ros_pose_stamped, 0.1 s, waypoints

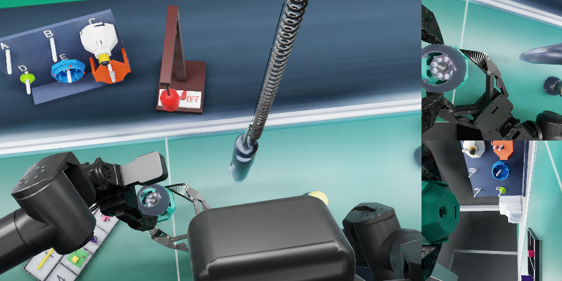R 259 163 159, 60 80 8, -80 60 0, 78. L 249 157 201, -2 -37 -93, -99 -13 7, 69. Camera 69 50 1217, 29 -3 -96, -11 -99 0
right_pose: {position: {x: 0.2593, y: 0.1635, z: 0.1587}, orientation: {x: -0.303, y: 0.605, z: 0.330, w: 0.658}}
right_gripper: {position: 0.0783}
left_pose: {position: {x: 0.2490, y: 0.1570, z: 0.2009}, orientation: {x: 0.744, y: -0.641, z: 0.115, w: 0.148}}
left_gripper: {position: 0.0688}

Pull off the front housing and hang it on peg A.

right_pose: {position: {x: 0.2586, y: 0.1637, z: 0.1588}, orientation: {x: -0.301, y: 0.606, z: 0.336, w: 0.655}}
right_gripper: {position: 0.0646}
left_pose: {position: {x: 0.2514, y: 0.1575, z: 0.2097}, orientation: {x: 0.743, y: -0.642, z: 0.118, w: 0.146}}
left_gripper: {position: 0.0496}
